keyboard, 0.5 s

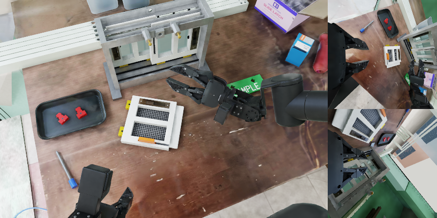R 26 634 437, -89 2 45, 26 -79 55, 32. L -112 649 106, 15 82 55, 96 0 -26, 43. Camera 783, 0 89 45, 100 0 0

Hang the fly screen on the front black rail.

R> a11 f1 s13 i12 q14 l10 x1
